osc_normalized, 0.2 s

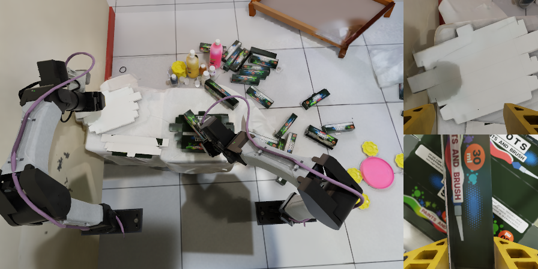R 265 -57 35, 35 27 -90, 56 -83 -3, 32. L 401 358 141, 41 0 -91, 0 -100 0, 59. Camera 33 -8 846, 31 -2 -95, -5 -100 0

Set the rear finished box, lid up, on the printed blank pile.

[0.001, -0.001, -0.004, -0.003, 0.005, -0.001, 0.38, 0.000, 0.000, 0.000, 0.000, 0.000, 0.000, -0.26]
